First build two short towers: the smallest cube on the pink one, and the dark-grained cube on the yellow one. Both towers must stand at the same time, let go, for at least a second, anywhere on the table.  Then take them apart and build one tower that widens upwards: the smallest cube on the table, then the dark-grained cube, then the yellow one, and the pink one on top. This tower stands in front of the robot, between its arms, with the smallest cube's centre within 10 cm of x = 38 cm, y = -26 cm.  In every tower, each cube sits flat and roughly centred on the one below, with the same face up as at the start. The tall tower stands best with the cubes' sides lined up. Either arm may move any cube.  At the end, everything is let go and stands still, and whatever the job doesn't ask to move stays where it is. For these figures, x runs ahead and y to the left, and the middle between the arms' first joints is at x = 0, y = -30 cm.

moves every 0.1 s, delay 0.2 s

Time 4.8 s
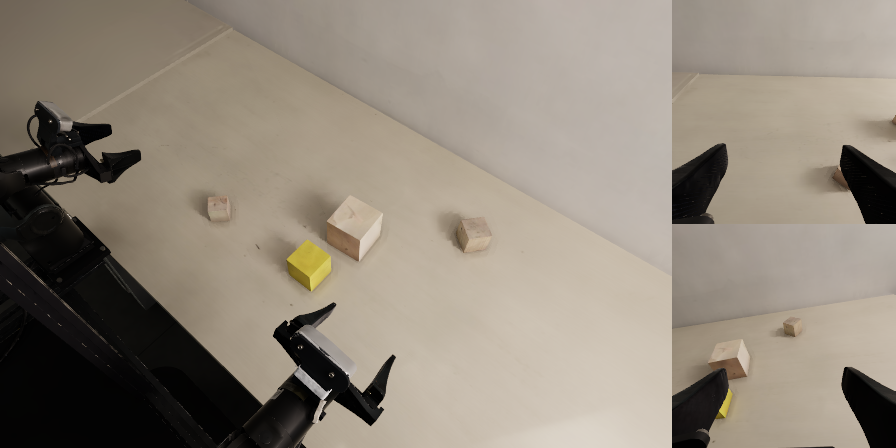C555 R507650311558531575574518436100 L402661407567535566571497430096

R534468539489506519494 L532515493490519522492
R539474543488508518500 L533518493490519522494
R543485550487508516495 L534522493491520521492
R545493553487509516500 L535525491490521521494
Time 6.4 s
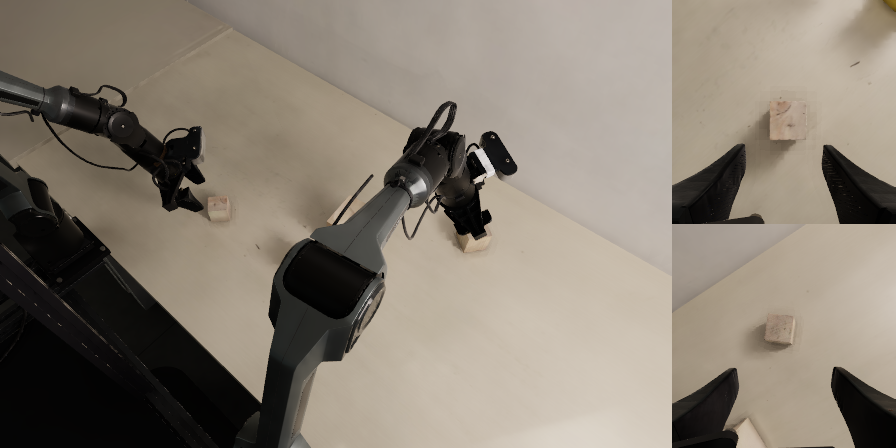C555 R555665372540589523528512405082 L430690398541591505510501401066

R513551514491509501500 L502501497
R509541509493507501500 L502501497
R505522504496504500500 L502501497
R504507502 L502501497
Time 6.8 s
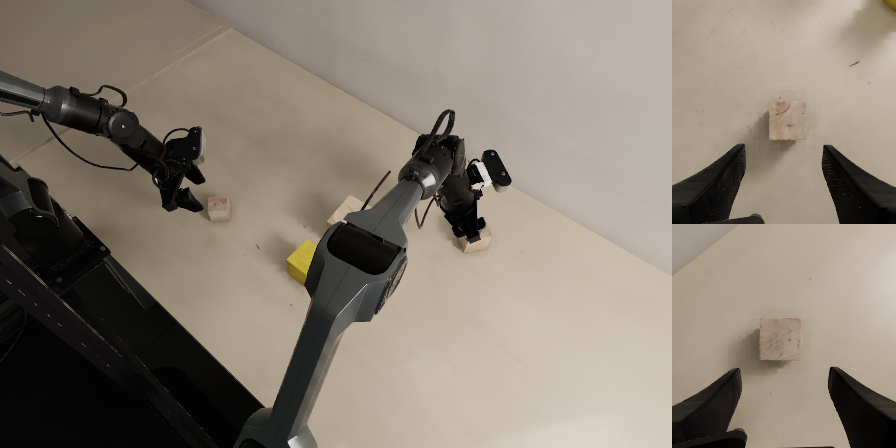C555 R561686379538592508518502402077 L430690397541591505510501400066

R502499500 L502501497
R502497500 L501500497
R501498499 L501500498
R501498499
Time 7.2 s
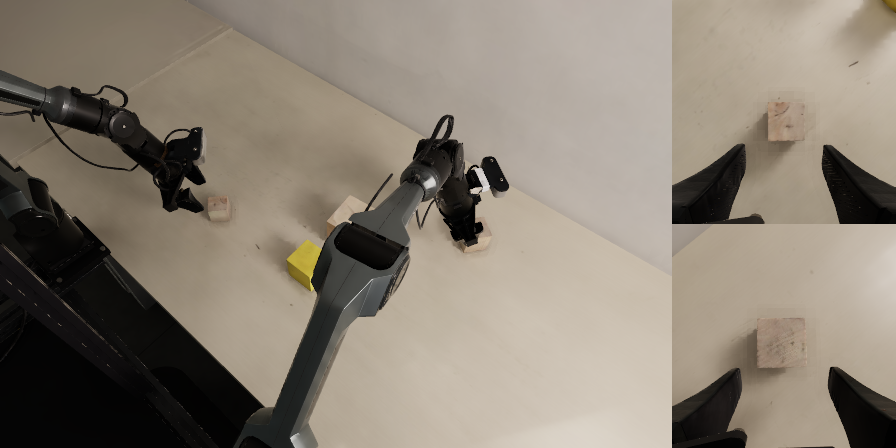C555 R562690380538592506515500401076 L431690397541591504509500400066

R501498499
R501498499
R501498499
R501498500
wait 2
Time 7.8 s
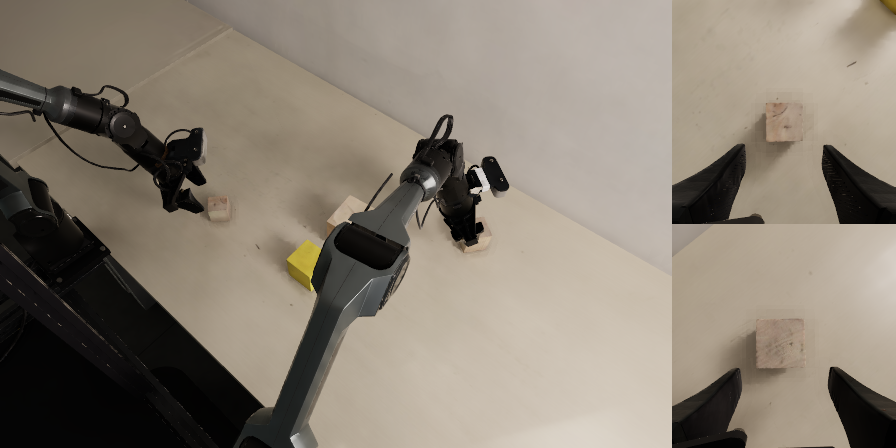C555 R562690379539592505515499401076 L431690397541591504509500400066

hold
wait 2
L506509501500499499500
L512519501
L517527503
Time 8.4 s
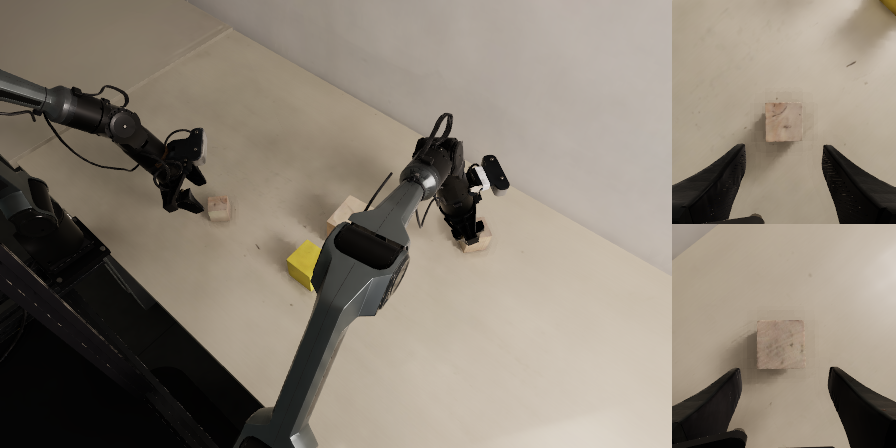C555 R562689380539592505515499401076 L431691396540591503509500400066

L519530505
L517526506
L514521507502498499500
L509511506502498499460
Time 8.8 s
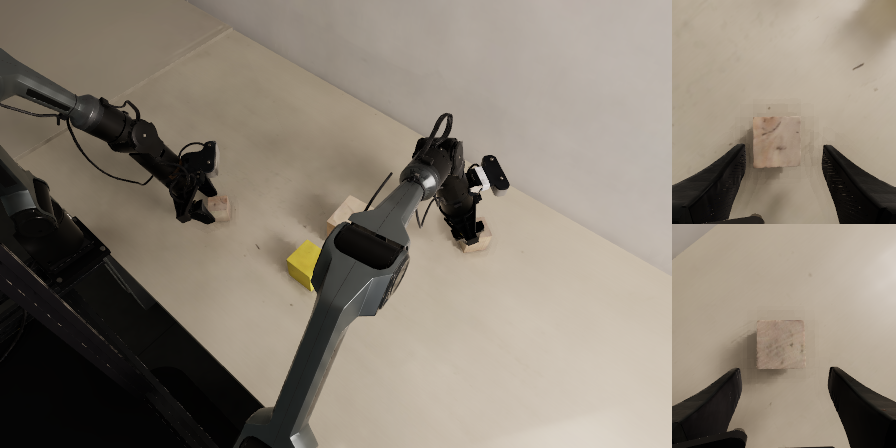C555 R562689380539592505515499401076 L436700396540591501509497400066

L504504505502499499460
L501500504502499499460
L500500504502500500461
L499500504502499500462
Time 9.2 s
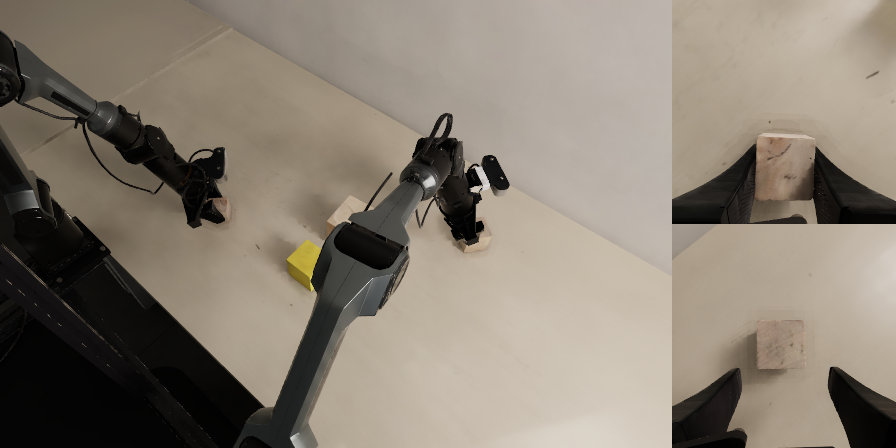C555 R562689380539592505515499401076 L439703396542591502510498400040

L499500503501499500462
L498490503
L496480503
L504469502
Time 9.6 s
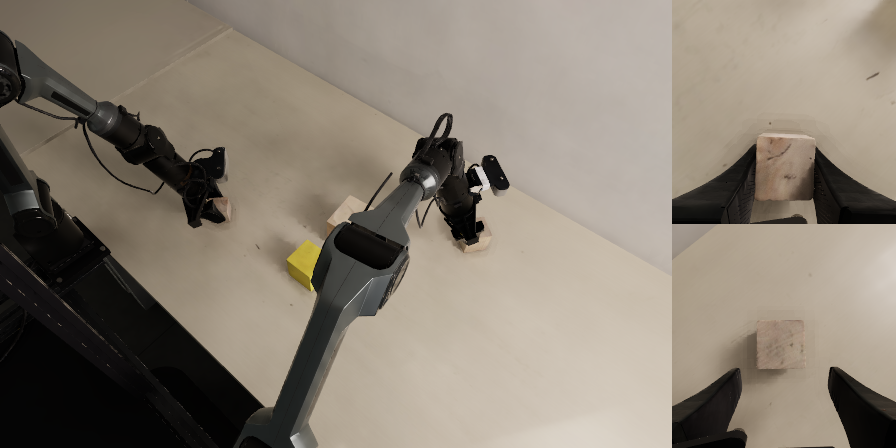C555 R562689380539592505515499401076 L439703397542591502510498401039

L512463499
L531464494501500501490
L545468490
L558473487
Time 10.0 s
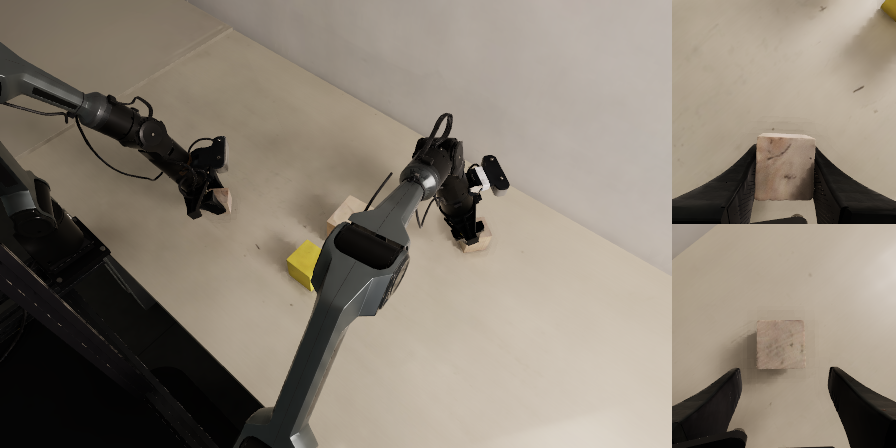C555 R562689380539592505515499401076 L442695397542591503509499400039

L562480487
L564483486500499501490
L565484486
L565483486500500500490
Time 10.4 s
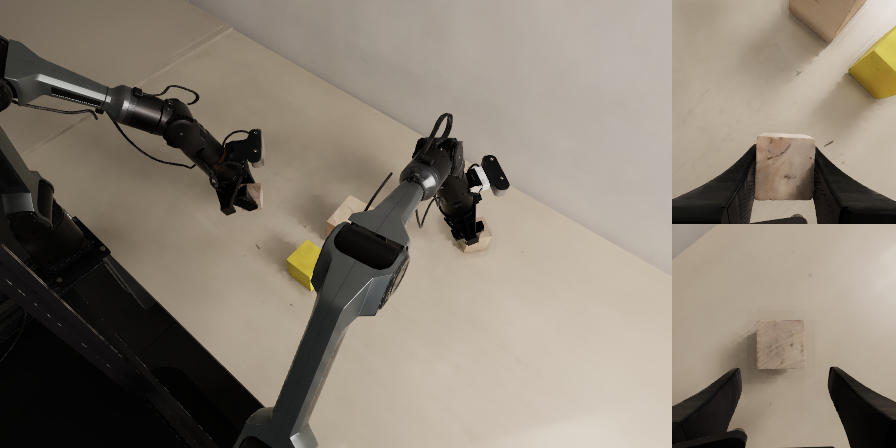C555 R562689380539592505515499401076 L461686392541591503508499400039

L565483486
L565483487501500500490
L565483487
L559488489501500500490
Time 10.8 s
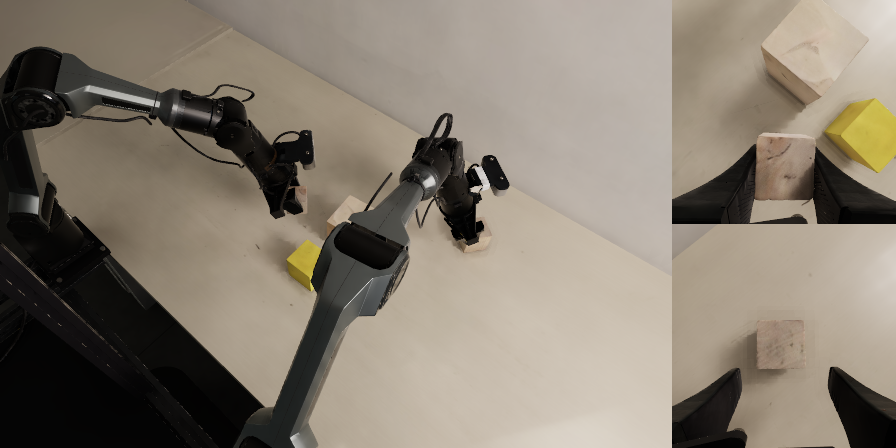C555 R562689380539592505515499401076 L484682386540591501507499400039

L553492490
L537501495
L525508499
L512507502
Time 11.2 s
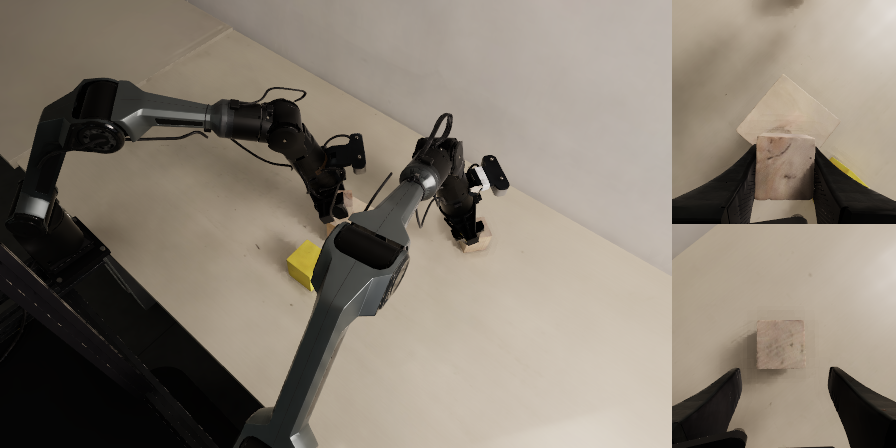C555 R562689380539592505515499401076 L504680382540592501505499400039

L505502503
L502496503
L502495503
L501495503
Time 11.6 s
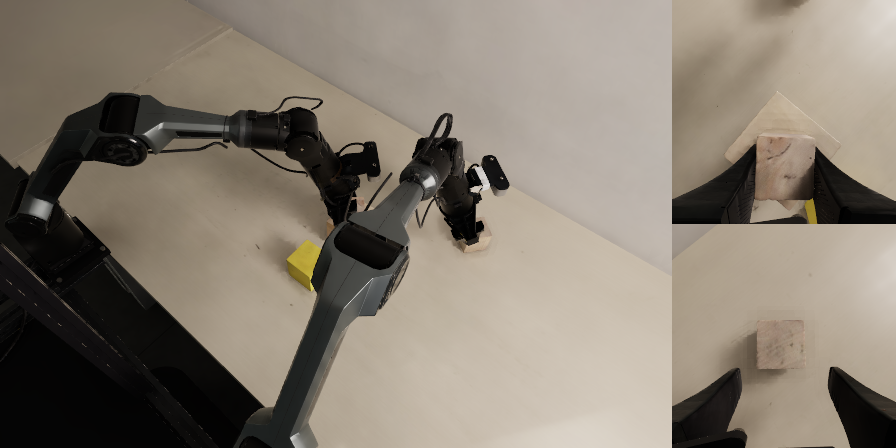C555 R562689380539592505515499401076 L508683381539592501505499400039

L501495503
L501495503
L501495503
L501495503
L501495503
L501495503
L501495503
L501495503
R507509502 L504498504
R513518505501499499500 L507501504502499497490
R517528506 L506505503501499497490
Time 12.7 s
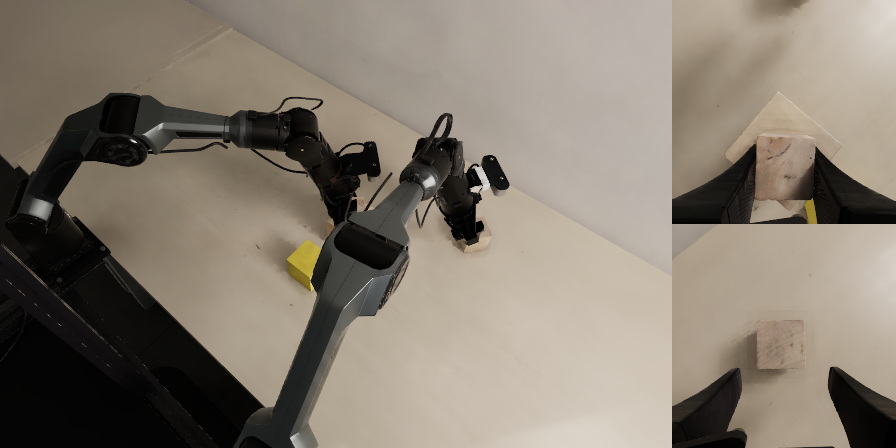C555 R562690380539592505515499401076 L508683381539592502506499400039

R521533506 L505509503
R521527504 L503509500
R518521503 L501509499
R512510502501498499460 L500509500500500501527
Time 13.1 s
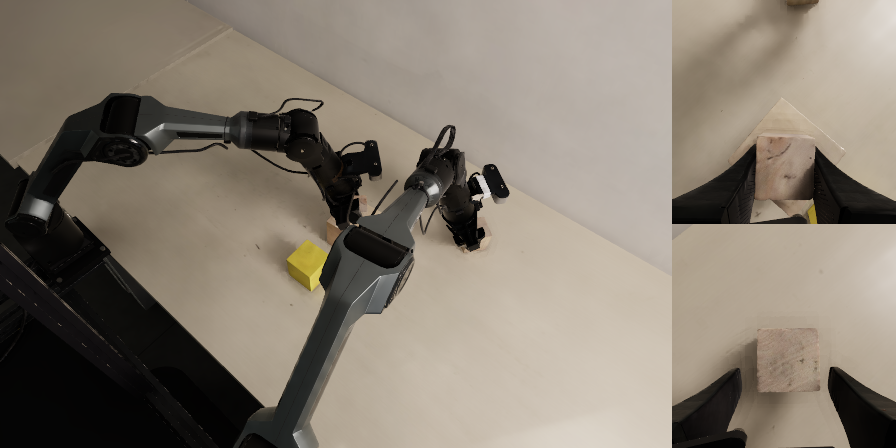C555 R565699382539592505515499401076 L510683382541591503507500400039

R508503502501498499460 L499509499500500501527
R506499502501499499460 L499509499500500501523
R505498502502499499460 L500506499
R504497501502499499460 L501504500
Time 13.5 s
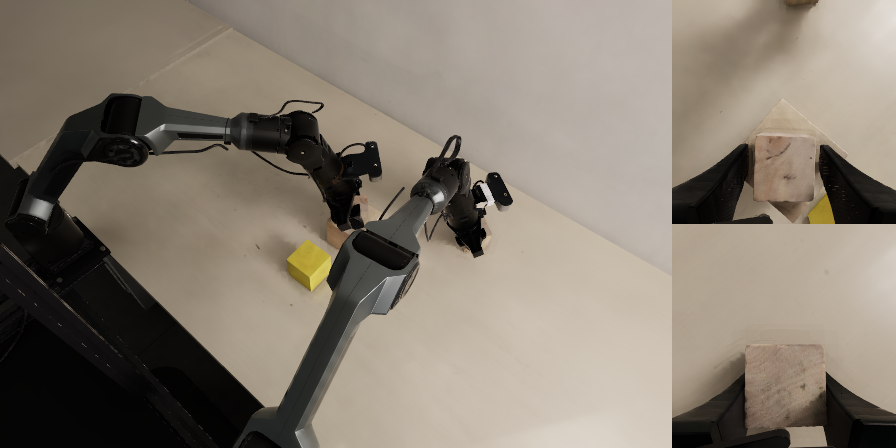C555 R568703382539592505516499401049 L510684382541591503507500400063

R504498500501499499460 L501504500
R504498500 L501503500
R503488500 L496493499
R502478499 L491483499
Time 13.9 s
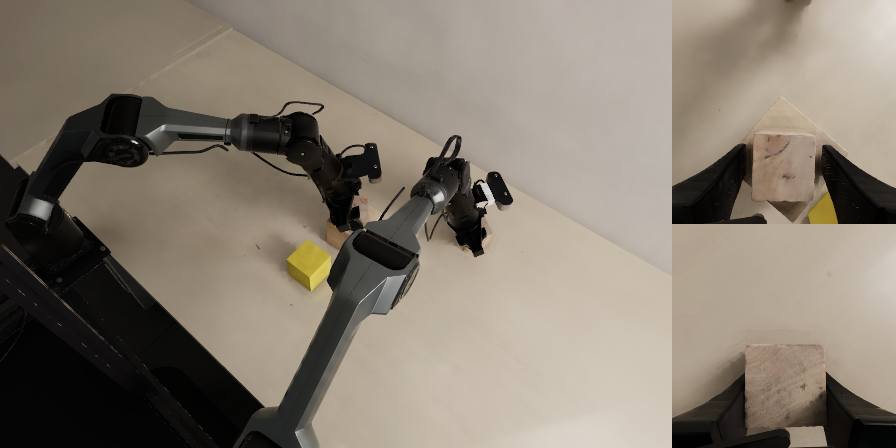C555 R568703382539592505516499401049 L510685382541591503507500400065

R498466493501497500490 L481472501500498499500
R494456488502495499490 L472464504500496499500
R483458474502492499490 L456468512500492498505
R474466461502489499490 L444474521501488498505
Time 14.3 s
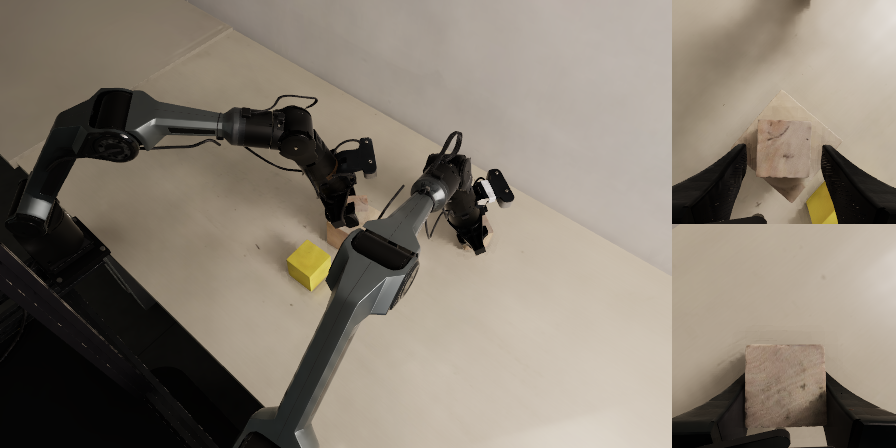C555 R567699381539592505517498402049 L506680382541591503507500400065

R462476457502487499490 L437483528501486496508
R455480457503486499490 L436487535502484495506
R446481466503485499490 L436490537502484494508
R440481474503484498490 L435491536502484494506
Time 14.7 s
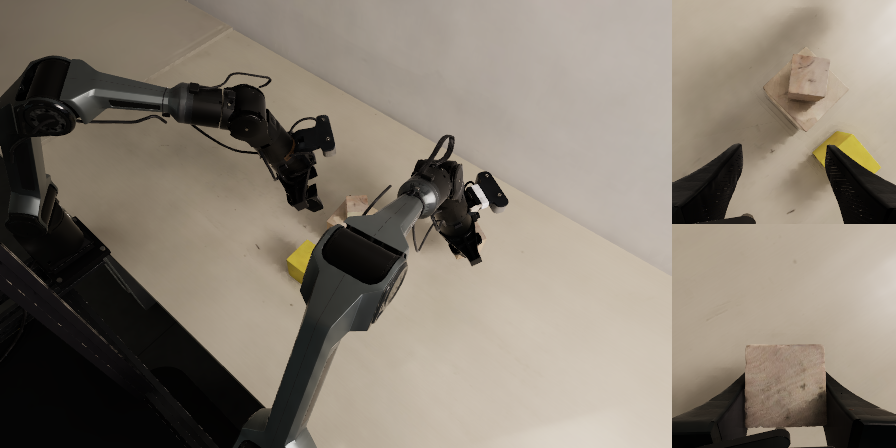C555 R557689368537593509527498404049 L487672386541591509518501402073

R434482482503483498490 L435491536502485494508
R432483485503483498490 L435491535502485494506
R432484487503484499490 L437491534502485494508
R432485488503485499490 L439492532502486495505
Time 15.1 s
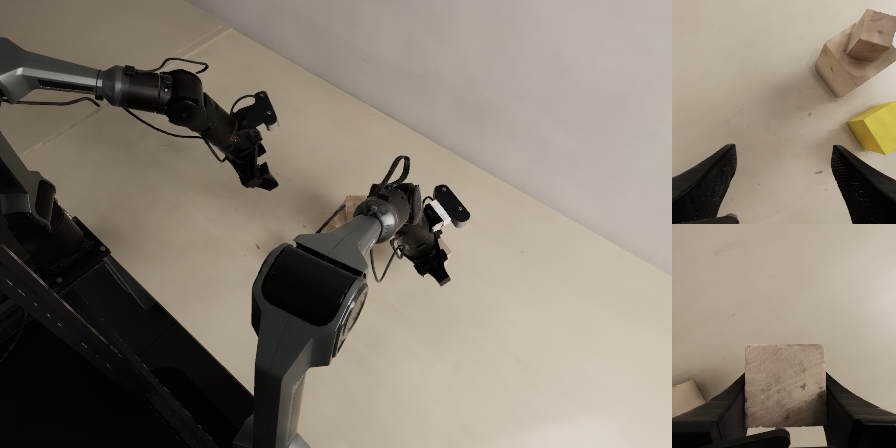C555 R537684357535592515543498410049 L465668398543589518535502406083

R430487492503486500490 L451494526502489496500
R429489496503486500490 L461496521501492497500
R429492505502486500490 L479497513501496498500
R431494510501487500490 L491498507
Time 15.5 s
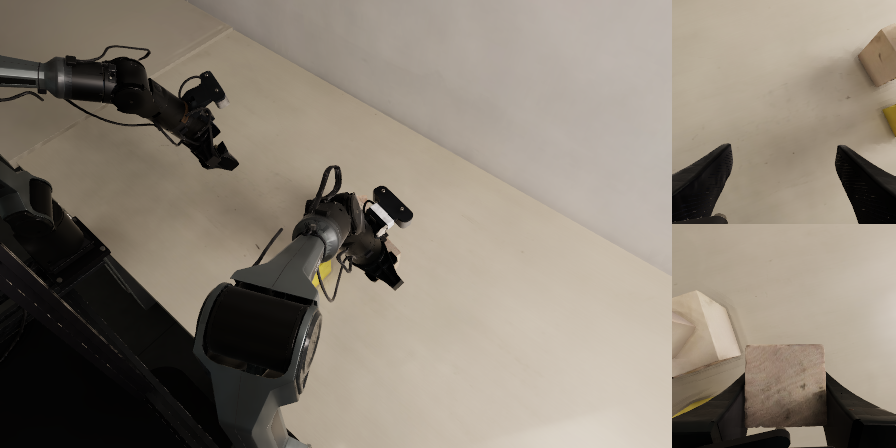C555 R514680354533592523559499419049 L446666407543587526549502413089

R440499514501488500490 L498499502
R448503516501490500490 L500500501
R467509516501493500490
R483516513500495500490
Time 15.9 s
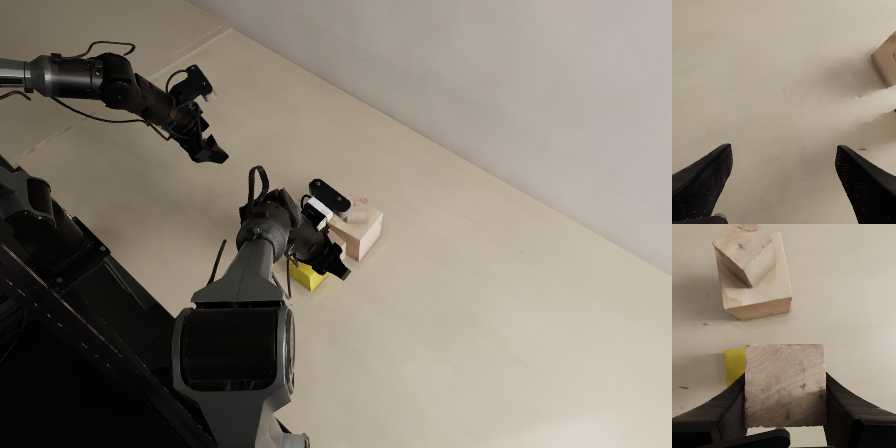C555 R491679358528591529571500429049 L442665410543586528551502414089

R495512508
R498506506
R499502504
R499501503
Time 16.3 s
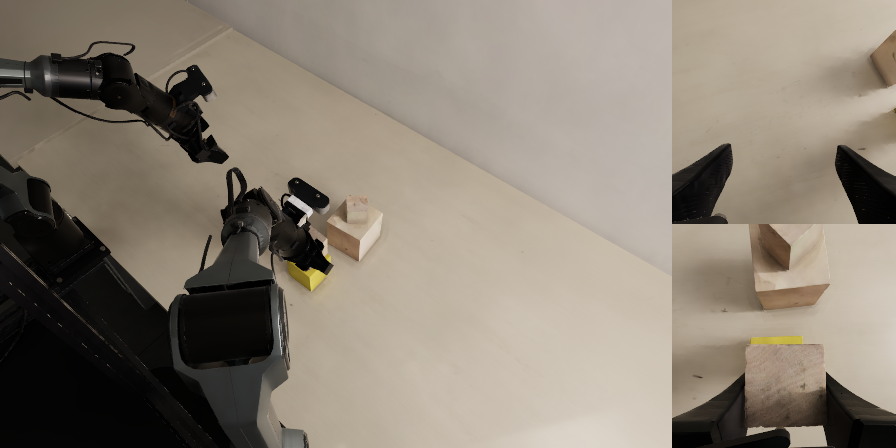C555 R486682361527592529574499433049 L442665410543586528551502414089

R499500502
R499500502
R499500502
R499500502
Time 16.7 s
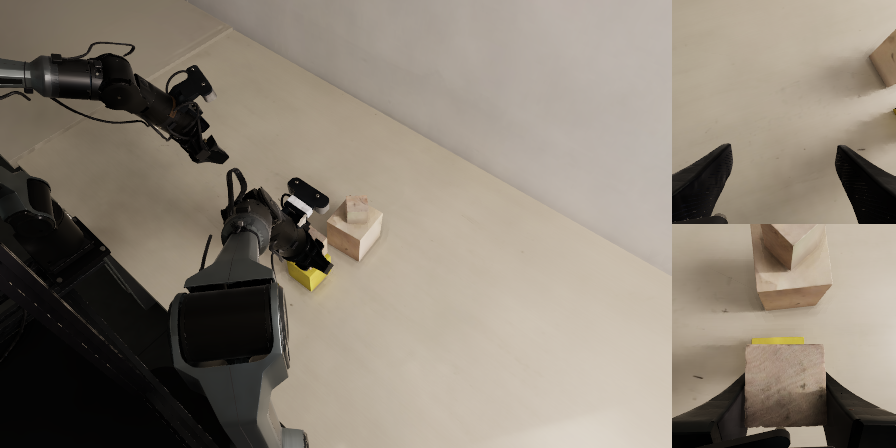C555 R485683361527592530575499433049 L442665410544586528551502414089

R499500502
hold
hold
hold
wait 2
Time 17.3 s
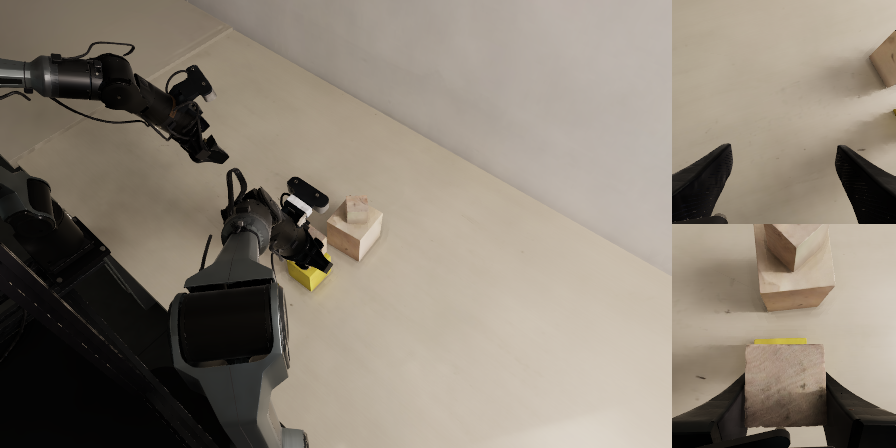C555 R485683362527591531575500434049 L442665410544586528551502414089

R500508501499499501490
R499514503498499501490
R499518503
R501518501
R502512500
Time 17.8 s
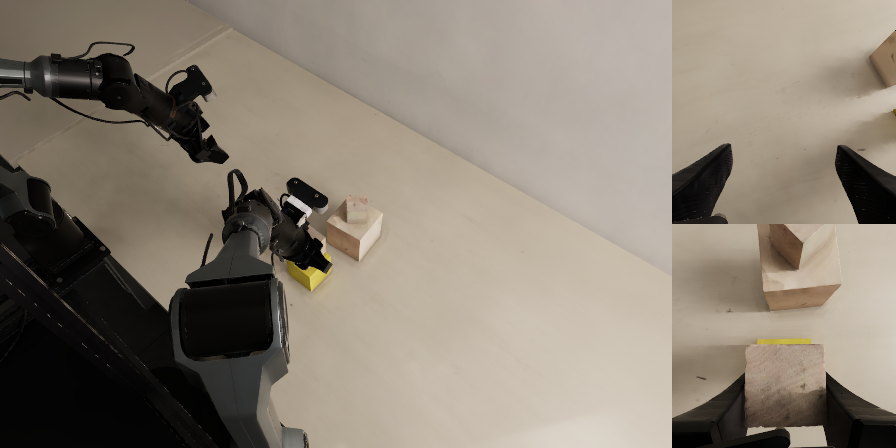C555 R485685363526592530576500434049 L442665410544586528551502414089

R502506498
R502503498500500500527
R502502498500500500527
R502501498499500500523
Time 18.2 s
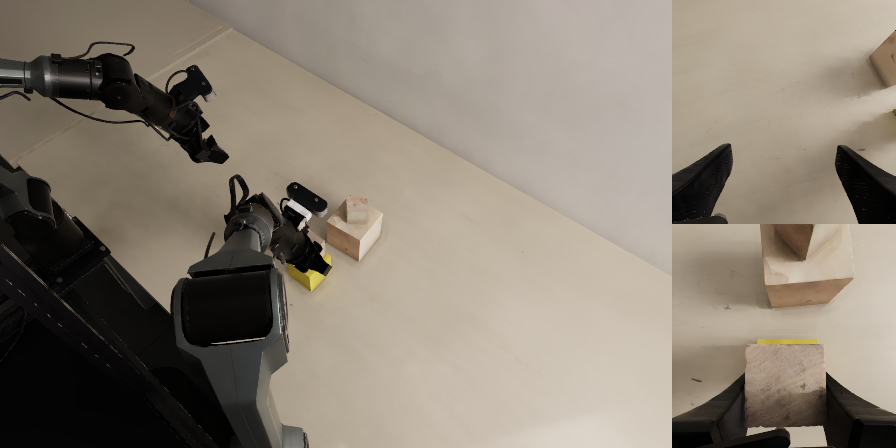C555 R484688363525592530576500435051 L442665410544586528551502414089

R503501497499501500505
R503501497
R503502497
R503501497
